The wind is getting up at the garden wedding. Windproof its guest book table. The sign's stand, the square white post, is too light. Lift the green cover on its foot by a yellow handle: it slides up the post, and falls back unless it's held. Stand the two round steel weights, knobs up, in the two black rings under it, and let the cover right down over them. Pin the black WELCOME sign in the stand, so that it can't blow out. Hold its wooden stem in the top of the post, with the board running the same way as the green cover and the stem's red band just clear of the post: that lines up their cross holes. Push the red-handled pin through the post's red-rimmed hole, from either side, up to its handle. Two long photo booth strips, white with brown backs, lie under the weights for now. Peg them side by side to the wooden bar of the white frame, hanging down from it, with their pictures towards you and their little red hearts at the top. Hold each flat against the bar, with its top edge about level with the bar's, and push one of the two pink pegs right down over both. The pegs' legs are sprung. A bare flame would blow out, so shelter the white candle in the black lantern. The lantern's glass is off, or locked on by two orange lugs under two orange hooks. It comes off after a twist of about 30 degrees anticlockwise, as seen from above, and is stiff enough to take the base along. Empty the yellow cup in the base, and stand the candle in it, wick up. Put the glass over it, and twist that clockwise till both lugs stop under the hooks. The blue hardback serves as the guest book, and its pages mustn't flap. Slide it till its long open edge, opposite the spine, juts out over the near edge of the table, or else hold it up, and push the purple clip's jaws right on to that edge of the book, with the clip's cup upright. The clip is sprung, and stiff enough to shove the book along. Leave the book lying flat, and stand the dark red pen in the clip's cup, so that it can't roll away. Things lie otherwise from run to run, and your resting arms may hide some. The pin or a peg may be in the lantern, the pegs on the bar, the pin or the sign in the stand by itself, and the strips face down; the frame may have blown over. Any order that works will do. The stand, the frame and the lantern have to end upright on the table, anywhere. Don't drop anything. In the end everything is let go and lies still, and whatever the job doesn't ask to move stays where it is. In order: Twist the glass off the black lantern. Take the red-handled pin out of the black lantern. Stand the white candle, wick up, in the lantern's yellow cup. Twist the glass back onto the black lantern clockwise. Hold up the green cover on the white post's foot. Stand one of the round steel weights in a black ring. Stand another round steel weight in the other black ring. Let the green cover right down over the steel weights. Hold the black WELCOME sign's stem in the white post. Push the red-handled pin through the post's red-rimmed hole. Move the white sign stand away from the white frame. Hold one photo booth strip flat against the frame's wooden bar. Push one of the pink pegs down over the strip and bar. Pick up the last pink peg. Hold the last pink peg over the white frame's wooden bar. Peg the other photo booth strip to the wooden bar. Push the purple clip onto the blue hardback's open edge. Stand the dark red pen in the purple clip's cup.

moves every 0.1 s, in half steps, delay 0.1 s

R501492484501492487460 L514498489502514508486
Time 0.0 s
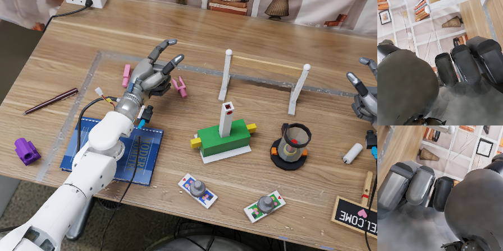C559 R600679396424488564445458428096e608661246 L496683414594479526487547587095e431663283

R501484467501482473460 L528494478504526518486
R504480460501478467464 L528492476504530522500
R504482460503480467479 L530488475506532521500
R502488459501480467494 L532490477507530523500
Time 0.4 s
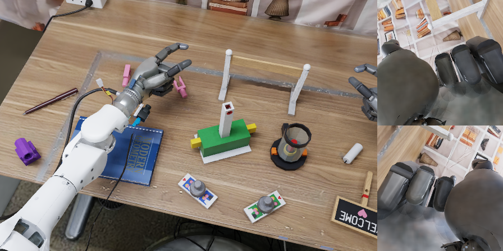C559 R600676390416502554448469421036e615657243 L501683409599489508498545589081e427660286

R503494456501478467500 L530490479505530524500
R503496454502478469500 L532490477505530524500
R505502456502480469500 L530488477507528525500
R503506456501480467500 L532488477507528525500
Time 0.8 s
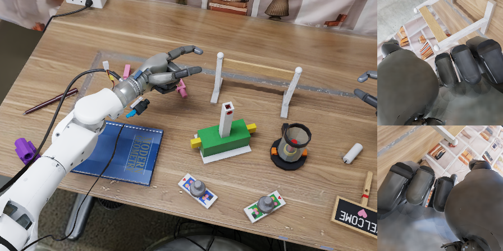C559 R600674381411522541455481413031e622650240 L507682403599506486510542590081e423654291

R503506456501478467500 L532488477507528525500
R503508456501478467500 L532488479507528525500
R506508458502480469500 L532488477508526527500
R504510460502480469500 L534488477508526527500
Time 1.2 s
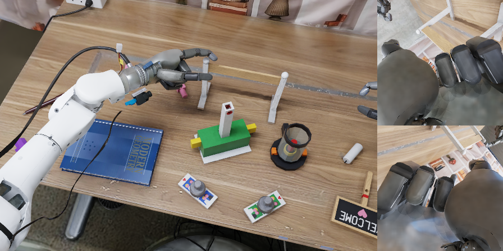C559 R600676372414542528466491406031e628644238 L514681398591525468520541589081e422649298

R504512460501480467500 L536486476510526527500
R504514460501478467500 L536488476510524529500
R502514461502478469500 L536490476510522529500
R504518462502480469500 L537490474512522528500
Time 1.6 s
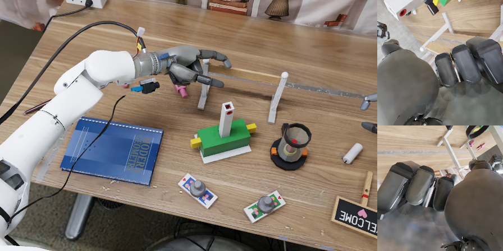C559 R600679363422561516480499402031e632638237 L520680392577545455527541587081e421643304

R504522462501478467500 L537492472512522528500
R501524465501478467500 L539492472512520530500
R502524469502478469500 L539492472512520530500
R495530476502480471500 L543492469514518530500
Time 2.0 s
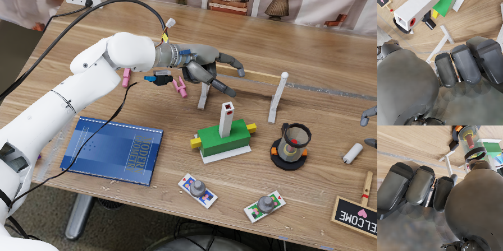C559 R601684356437578505495503400031e634633238 L527681387558564449531541586081e423638310

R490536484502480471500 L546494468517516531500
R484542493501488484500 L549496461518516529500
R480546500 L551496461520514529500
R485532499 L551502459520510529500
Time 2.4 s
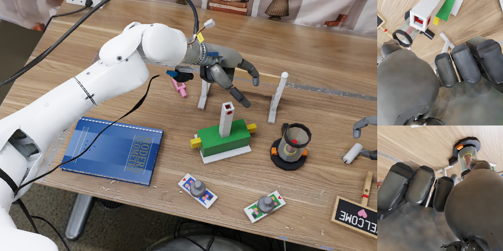C559 R600692353450587500506504400031e634633239 L534681381537580453530537588081e427634315

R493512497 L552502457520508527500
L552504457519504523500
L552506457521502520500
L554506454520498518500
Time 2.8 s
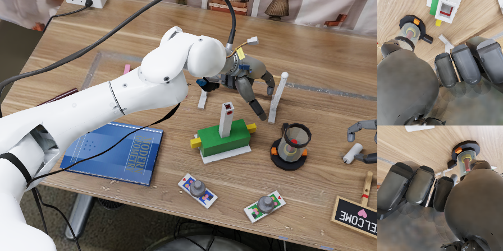C559 R598694353450586500506504400031e633635240 L543682375519592466525529592081e433633319

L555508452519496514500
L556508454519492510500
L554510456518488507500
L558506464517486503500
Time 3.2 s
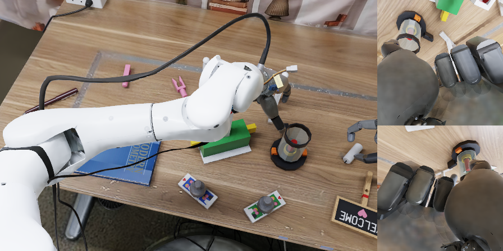C559 R598694353450586500506504400031e633635240 L552684369512597481516517597081e444634322

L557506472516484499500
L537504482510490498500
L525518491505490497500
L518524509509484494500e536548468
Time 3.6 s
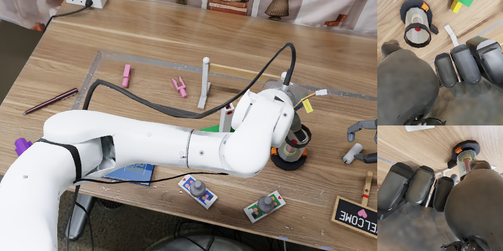C559 R598694353450586500506504400031e633635240 L561684365515599492506507600081e456636323

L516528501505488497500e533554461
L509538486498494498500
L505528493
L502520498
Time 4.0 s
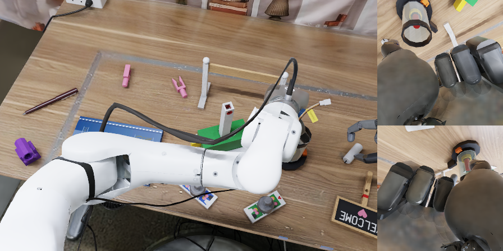C559 R598694353450586500506504400031e633635240 L564689366517598497499503600081e461643318

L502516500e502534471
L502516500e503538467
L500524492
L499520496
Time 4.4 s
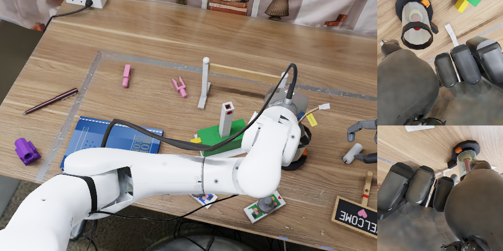C559 R598694353450586500506504400031e633635240 L564692366517598498499503600081e461648313

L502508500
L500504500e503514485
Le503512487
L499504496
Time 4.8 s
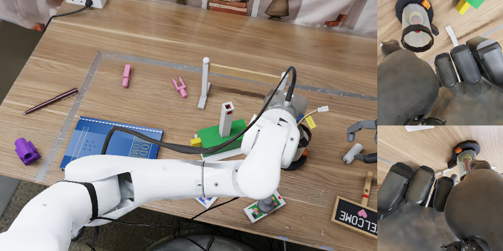C559 R598694353450586500506504400031e633635240 L564693366517598498499502600081e461650311

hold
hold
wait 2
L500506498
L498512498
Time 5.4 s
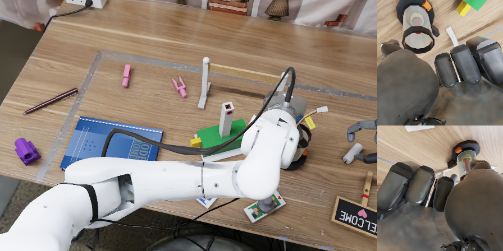C559 R598694353450586500506504400031e633635240 L564693365517598497499503600081e461651310

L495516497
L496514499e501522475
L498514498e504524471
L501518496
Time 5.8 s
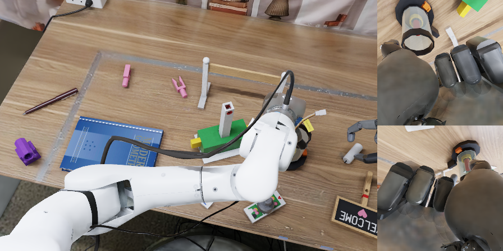C559 R598694353450586500506504400031e633635240 L564695365517598498500502600081e461653308

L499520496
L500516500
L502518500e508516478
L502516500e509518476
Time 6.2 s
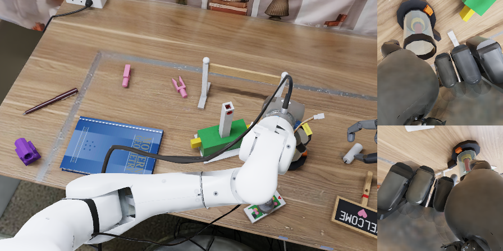C559 R598694353450586500506504400031e633635240 L564698365517598498499503600081e462656305

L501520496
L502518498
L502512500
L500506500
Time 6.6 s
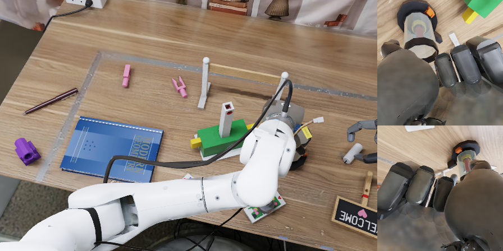C559 R598694353450586500506504400031e633635240 L565701365518598497499503600081e463658302

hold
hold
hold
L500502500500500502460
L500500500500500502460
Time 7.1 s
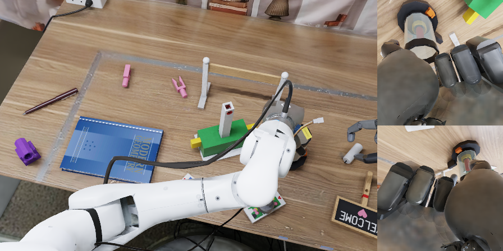C559 R598694353450586500506504400031e633635240 L565702365517598497499503600071e463658302

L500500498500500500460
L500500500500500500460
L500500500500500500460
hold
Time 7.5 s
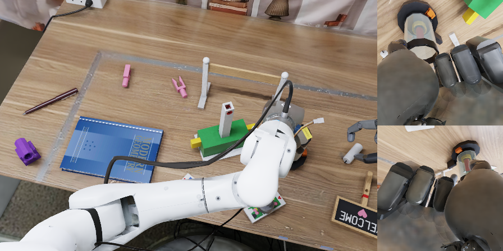C559 R598694353450586500506504400031e633635240 L565702365517598497499503600061e462658302

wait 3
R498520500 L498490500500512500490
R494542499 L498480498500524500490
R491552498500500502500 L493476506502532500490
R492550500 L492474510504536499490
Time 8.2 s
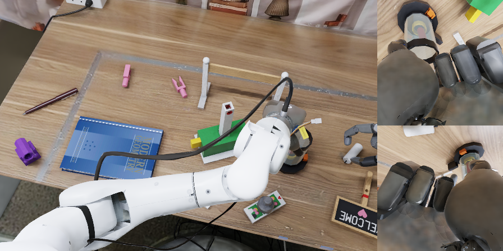C559 R598700353450586500506504400031e632637241 L565701363516598493512505599061e458657303

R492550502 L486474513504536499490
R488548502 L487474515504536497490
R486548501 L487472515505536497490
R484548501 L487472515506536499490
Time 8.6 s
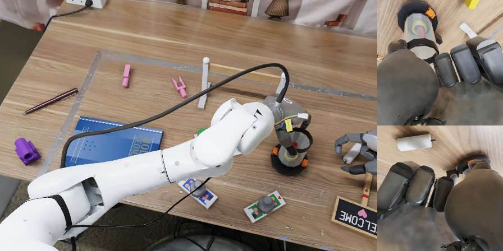C559 R595710353449586501506504400031e629642243 L563699362514598489539505592061e447653307

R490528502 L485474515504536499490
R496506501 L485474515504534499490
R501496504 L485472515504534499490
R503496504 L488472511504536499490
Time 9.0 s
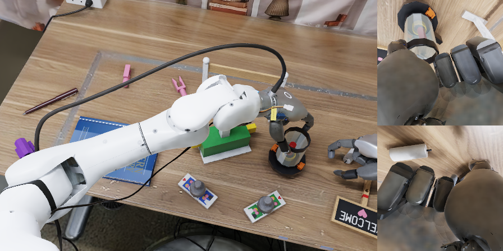C559 R593715353449586500506504400031e627644245 L561696361511598485562505578061e441646312

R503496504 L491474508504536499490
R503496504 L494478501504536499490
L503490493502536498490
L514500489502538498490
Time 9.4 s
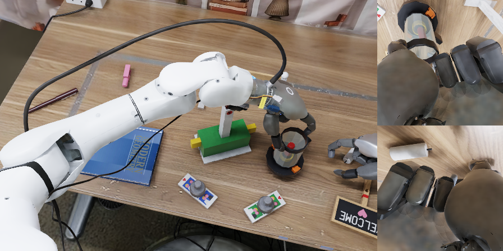C559 R593715353449586500506504400031e627644245 L559693359507598484581504559061e442639318

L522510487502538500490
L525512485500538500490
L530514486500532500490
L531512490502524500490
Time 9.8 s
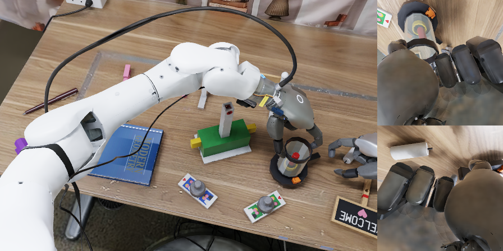C559 R594715353449586501506504400031e627644245 L563696355502598482594504535061e452633324

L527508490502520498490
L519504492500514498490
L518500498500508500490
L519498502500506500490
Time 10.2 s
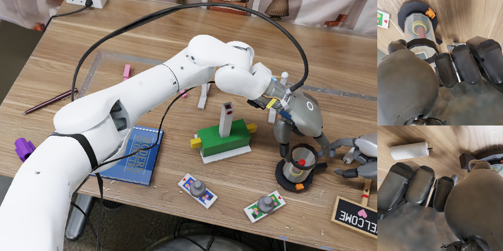C559 R594715353449586501506504400031e627644245 L566699353500598483597504523061e463630326

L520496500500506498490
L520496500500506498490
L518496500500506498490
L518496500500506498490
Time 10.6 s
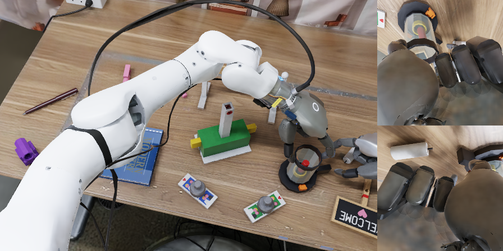C559 R594715353449586501506504400031e627644245 L569700353499598482598504519061e470627327

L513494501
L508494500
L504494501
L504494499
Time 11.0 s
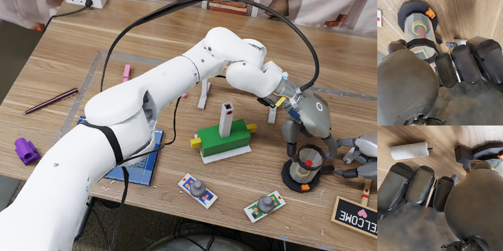C559 R594715353449586501506504400031e627644245 L571701354499598482598504517061e475624327

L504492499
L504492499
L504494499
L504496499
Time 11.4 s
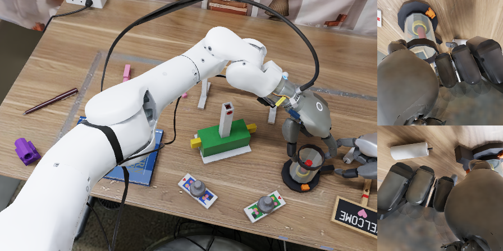C559 R594715353449586501506504400031e627644245 L571700354499598482599504517061e475624327

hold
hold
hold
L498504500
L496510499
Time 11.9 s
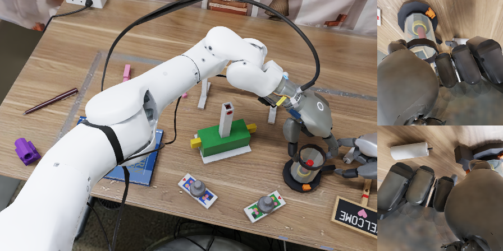C559 R594715353449586501506504400031e627644245 L571700353500598482599503517061e475624327

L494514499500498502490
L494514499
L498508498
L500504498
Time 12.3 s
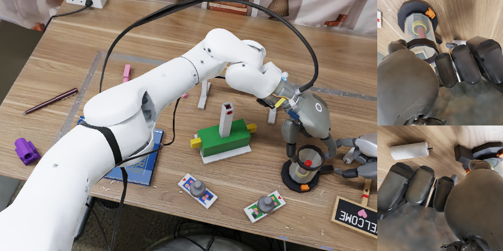C559 R594715353449586501506504400031e627644245 L571701354499599483598504517061e475625327

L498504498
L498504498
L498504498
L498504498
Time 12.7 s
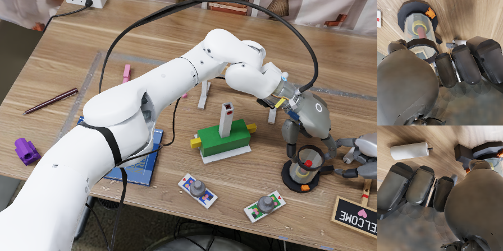C559 R594715353449586501506504400031e627644245 L571701353500598483598503517061e474625327

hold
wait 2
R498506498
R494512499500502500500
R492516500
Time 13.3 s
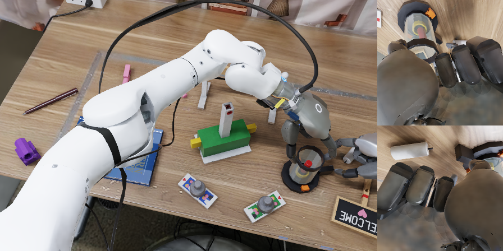C559 R594715353449586501506505400031e627644245 L571701353500598483598503518061e474625327

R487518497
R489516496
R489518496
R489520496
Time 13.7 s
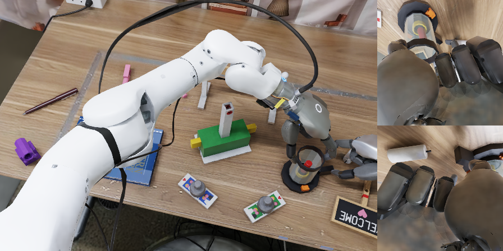C559 R592717353449586501505505400031e626646245 L571701353500598483598503518061e474625327

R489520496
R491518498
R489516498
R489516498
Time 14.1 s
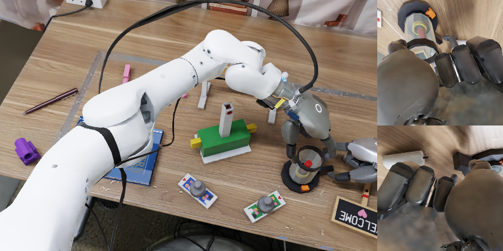C559 R591721353449586501505504400031e625647245 L571701353500598483598503518061e474625327

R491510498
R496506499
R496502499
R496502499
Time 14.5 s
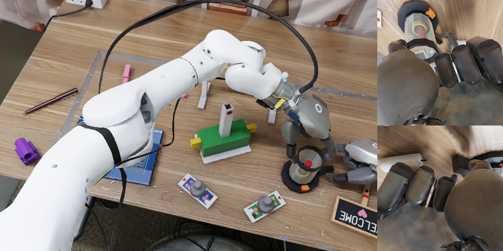C559 R590722353449586501505504400031e624647246 L571701353500598483598503518061e474625327

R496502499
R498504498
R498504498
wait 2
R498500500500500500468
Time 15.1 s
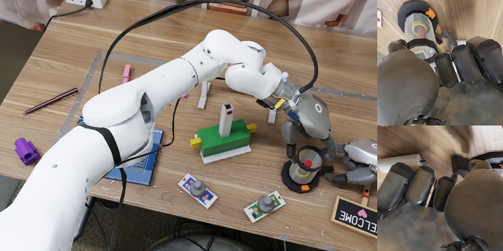C559 R590722353449586501505504400031e624648246 L571701353500598483598503518061e474625327

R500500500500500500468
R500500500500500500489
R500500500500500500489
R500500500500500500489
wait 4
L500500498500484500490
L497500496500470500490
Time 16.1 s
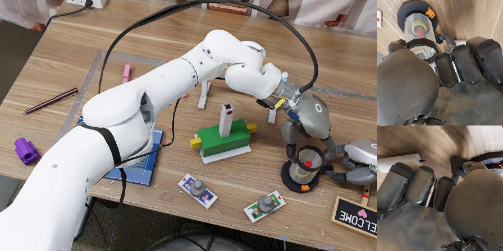C559 R590722353449586501505504400014e624648246 L571701354499599483598504520061e472627326

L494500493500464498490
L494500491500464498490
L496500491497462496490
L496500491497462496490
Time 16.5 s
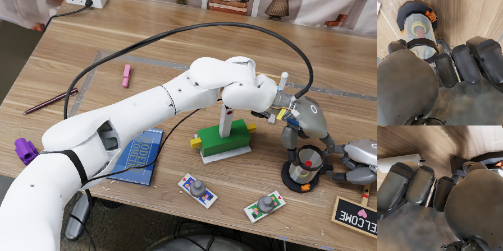C559 R590722353449586501505504400014e624648246 L570701353503599484590504543061e455638321

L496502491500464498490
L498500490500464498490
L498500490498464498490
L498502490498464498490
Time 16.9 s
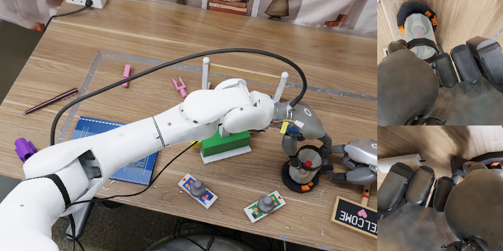C559 R590722353449586501505504400014e624648246 L570701352508599485576503565061e447647314

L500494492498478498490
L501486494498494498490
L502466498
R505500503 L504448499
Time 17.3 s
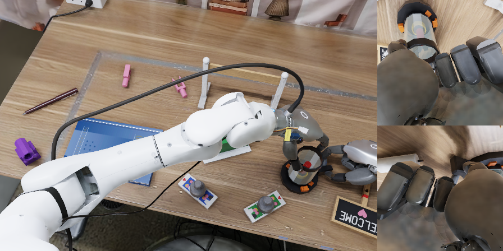C559 R589722353449586500506504400014e624648246 L569701351509599486567505574061e446650310

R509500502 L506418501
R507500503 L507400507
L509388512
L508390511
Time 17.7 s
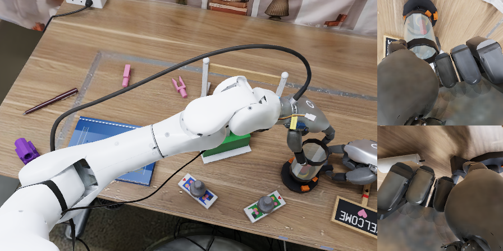C559 R590722353449586501505504400014e624648246 L568688350508598484567506574061e446648312

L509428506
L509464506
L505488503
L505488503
